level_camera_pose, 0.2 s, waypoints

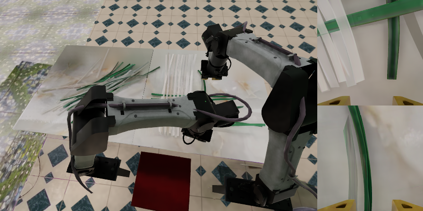R 191 530 424, 5 97 23, 99 -1 -14, 23. L 102 557 177, 9 99 12, 93 -4 -37, 27. Camera 619, -6 88 48, 100 7 0
R548633356505597523599499486023 L525639294509599512593496463027

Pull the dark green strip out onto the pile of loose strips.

R547631358505596527599500484022 L527638294511598514593495464026
